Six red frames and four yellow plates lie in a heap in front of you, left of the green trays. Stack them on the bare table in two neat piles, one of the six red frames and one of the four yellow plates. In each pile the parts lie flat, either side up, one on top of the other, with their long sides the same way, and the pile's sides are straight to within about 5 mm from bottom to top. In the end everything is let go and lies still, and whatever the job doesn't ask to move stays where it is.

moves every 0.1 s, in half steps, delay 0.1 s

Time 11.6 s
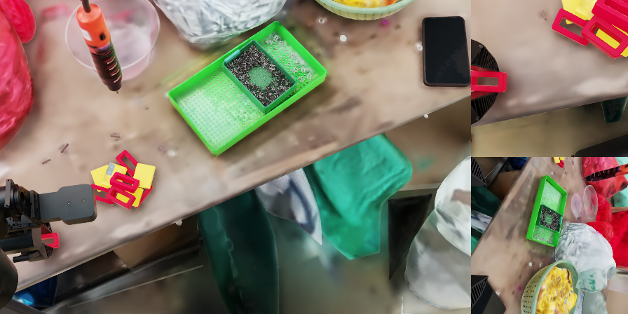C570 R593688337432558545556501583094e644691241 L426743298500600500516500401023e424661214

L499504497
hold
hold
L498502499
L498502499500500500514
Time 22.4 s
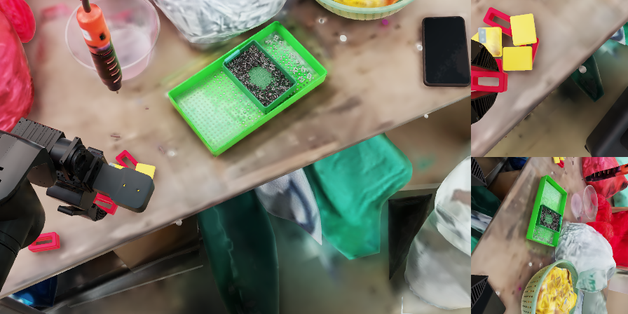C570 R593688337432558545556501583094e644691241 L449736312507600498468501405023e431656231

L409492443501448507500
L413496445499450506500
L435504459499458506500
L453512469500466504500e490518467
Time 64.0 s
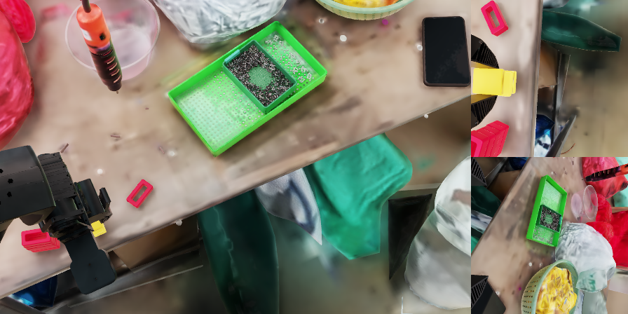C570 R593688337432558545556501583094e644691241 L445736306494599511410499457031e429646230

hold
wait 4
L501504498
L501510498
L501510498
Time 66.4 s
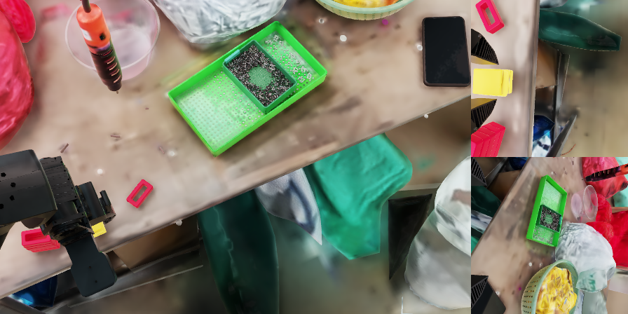C570 R593688337432558545556501583094e644691241 L446738306495599511410500457041e429648230

L526478520504486502507
L555482539507470503507
L568496538506468502510
L559508530506470502506
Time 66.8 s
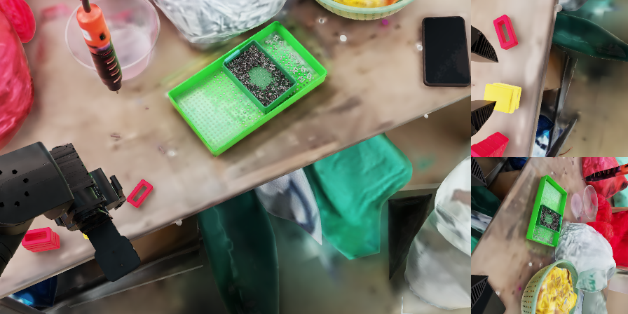C570 R593688337432558545556501583094e644691241 L451735311491599513417499444047e430648231

L551512528505470504508
L554512527505470504506
L552518527507468503500
L546524524507466503500
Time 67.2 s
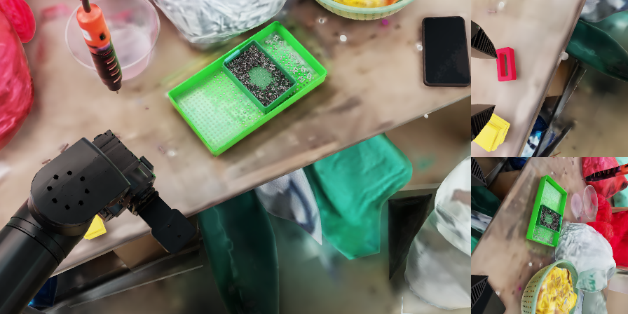C570 R593688337432558545556501583094e644691241 L460737317484598514433500426055e433653235

L530516511502480501500
L516504503
hold
hold
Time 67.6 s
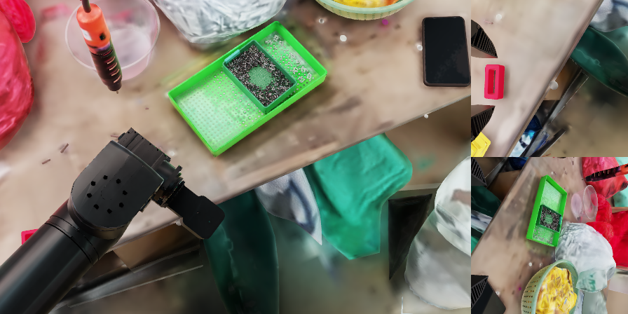C570 R593688337432558545556501583094e644691241 L465740319481597514442500419056e437656238

hold
L496514500
L493528501500498500500
L495530502
L499520502
L499508502500500500483
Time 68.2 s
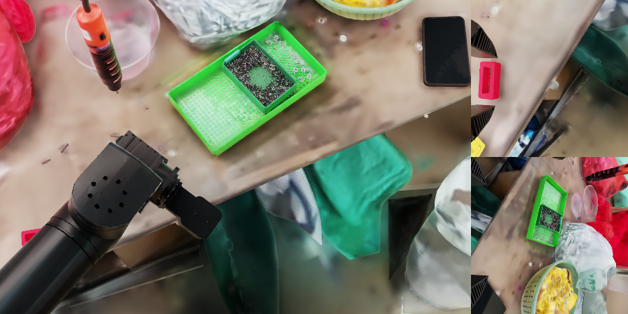C570 R593688337432558545556501583094e644691241 L464744320481597514443500418056e437658238

L502504501500500500483
L503502499500500500486
L503502499500502500494
L503502499500502500495
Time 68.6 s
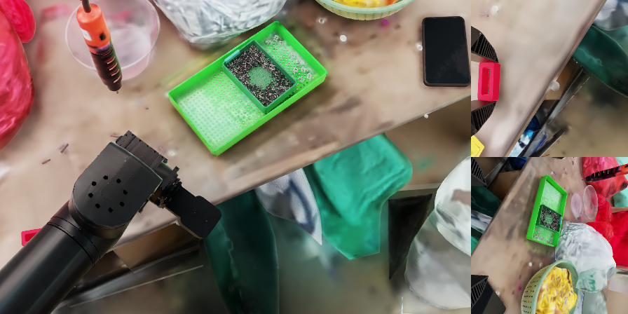C570 R593688337432558545556501583094e644691241 L464744320481597514443500418045e437658238

L503502499500500500495
L502490501500500500505
L502478501
L476456490500514500500
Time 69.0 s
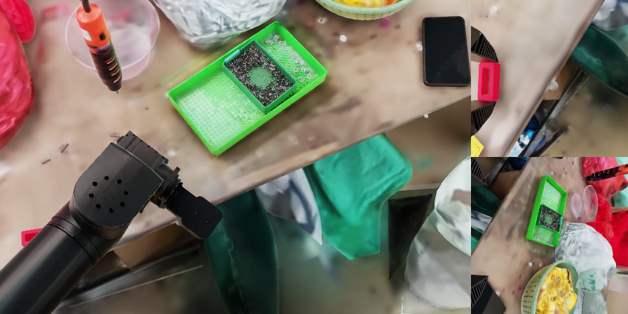C570 R593688337432558545556501583094e644691241 L464743319481597513443500418045e437657237

L452440479502524501500
L423436467504536502500
L415440459502550501500
L399450452501552503500
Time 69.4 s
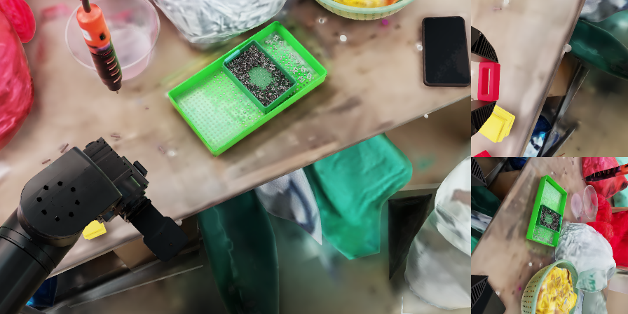C570 R593688337432558545556501583094e644691241 L455734313485597517426501433045e430650230

L394456452501550503500
L396472449501548503500
L397480451502546501500e480484456
L423496462500538500500
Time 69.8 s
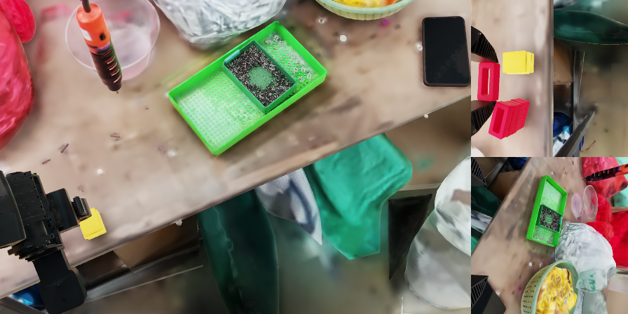C570 R593688337432558545556501583094e644691241 L435727303492597523406500467045e423642219

L446506474502528501500
L479508489500516500500
L492502494
L503498503
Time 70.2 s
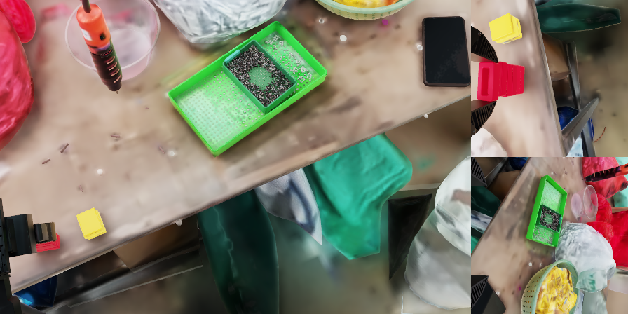C570 R593688337432558545556501583094e644691241 L426728298496597523401500483045e422642216

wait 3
L501504503
L503510503
L503510503
L501508503
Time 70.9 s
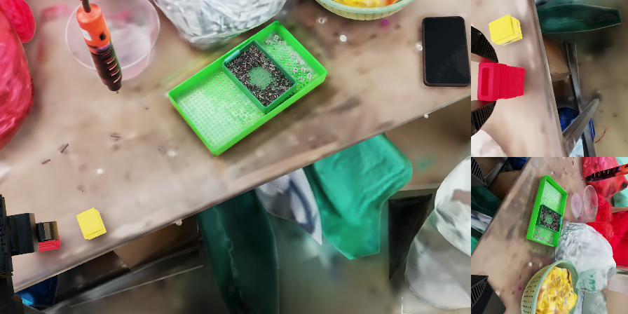C570 R593688337432558545556501583094e644691241 L426729299496597524401500484045e422642216

L499506502
L500504500
hold
L500502500
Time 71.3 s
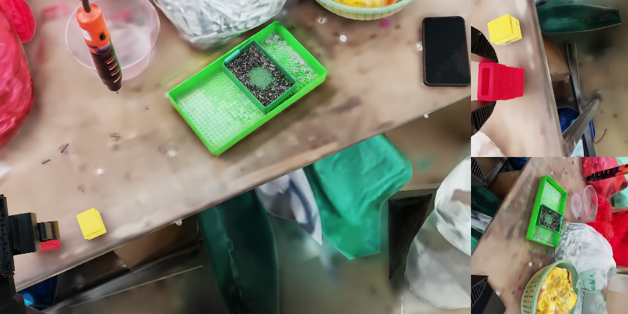C570 R593688337432558545556501583094e644691241 L426730299496597524401500484045e422643216

hold
L498502499
L498502499500500500514
L500502500500500500511
L500500500500500500508
hold
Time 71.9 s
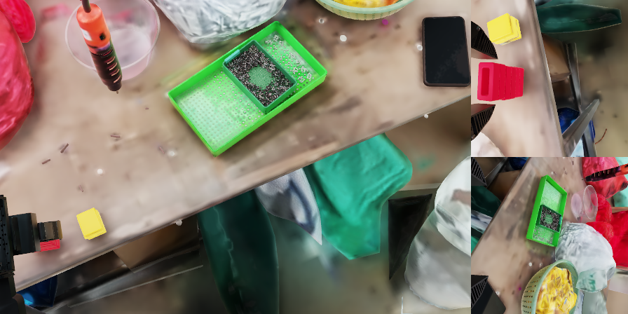C570 R593688337432558545556501583094e644691241 L426730299496597524401500484054e422643216

hold
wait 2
L500488500
L500476500
L534452493
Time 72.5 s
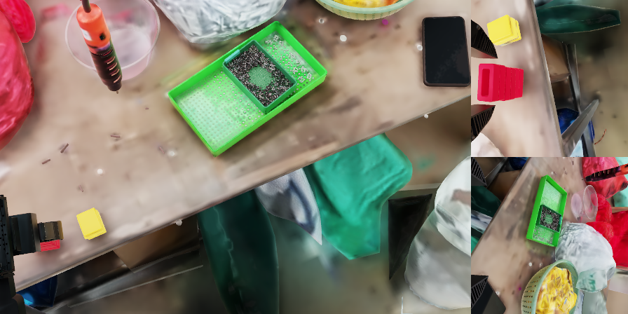C570 R593688337432558545556501583094e644691241 L427729299497597523401500484055e422642216

L568436488
L575444489502502501505
L561458489502502501505
L532480492
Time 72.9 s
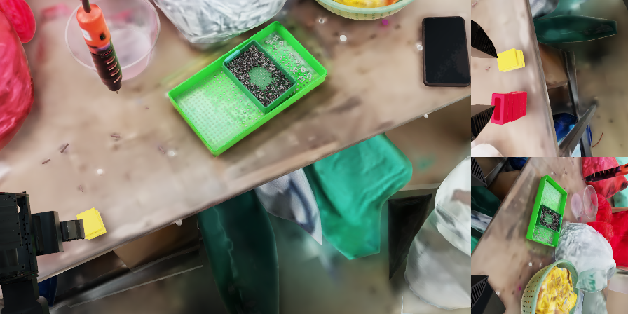C570 R593688337432558545556501583094e644691241 L439719296496597523401500483057e421639214

L507492499
L496498500
L496498500
L496498498
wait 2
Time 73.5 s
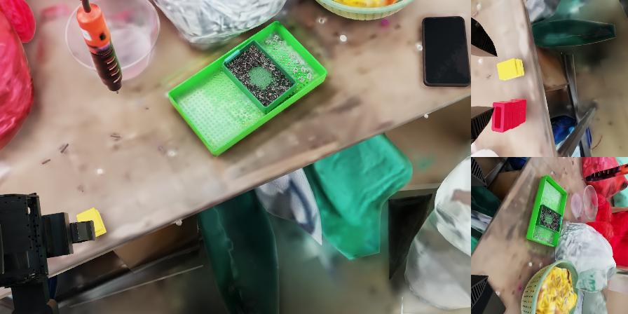C570 R593688337432558545556501583094e644691241 L441717296496597524401500484059e421638213

hold
hold
hold
hold
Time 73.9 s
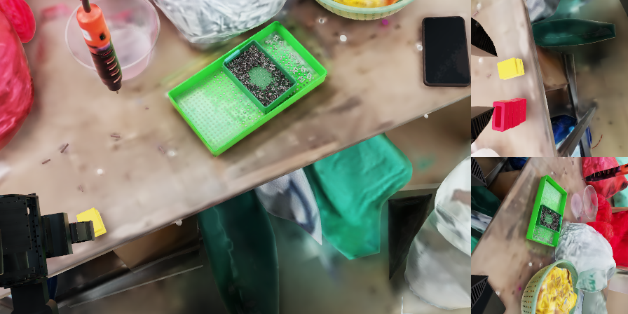C570 R593688337432558545556501583094e644691241 L441717296496597524401500484059e421638213

hold
hold
hold
hold
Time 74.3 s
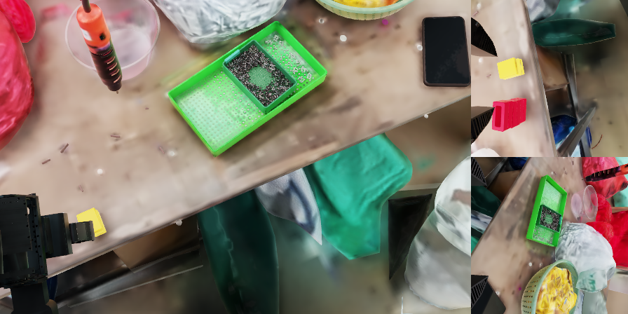C570 R593688337432558545556501583094e644691241 L441717296496597524401500484059e421638213

hold
hold
hold
hold
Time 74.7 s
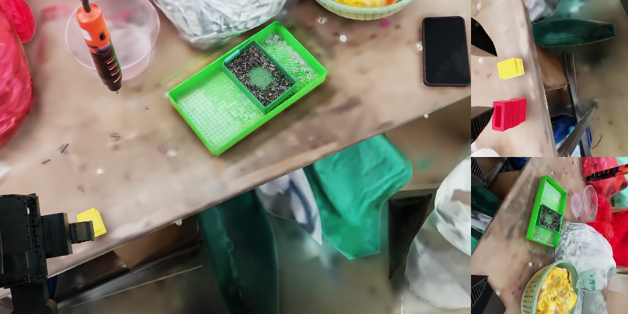C570 R593688337432558545556501583094e644691241 L441717296496597524401500484059e421638213

done
